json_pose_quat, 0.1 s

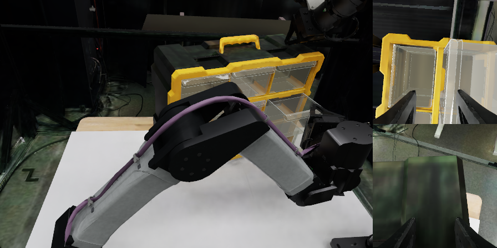R 409 -201 326, 65 18 -74, 26 -97 0, 36. L 233 -206 213, 98 -19 4, 2 -9 -100, 36. Camera -229 145 554, 78 -10 -61, -8 -100 5
{"right": {"position": [0.409, -0.201, 0.326], "rotation": [0.048, -0.926, -0.121, -0.355], "gripper": 0.036}, "left": {"position": [0.233, -0.206, 0.213], "rotation": [0.434, -0.462, 0.516, -0.576], "gripper": 0.036}}

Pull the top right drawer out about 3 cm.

{"right": {"position": [0.408, -0.203, 0.309], "rotation": [0.042, -0.937, -0.119, -0.326]}, "left": {"position": [0.240, -0.204, 0.246], "rotation": [0.473, -0.439, 0.515, -0.564]}}
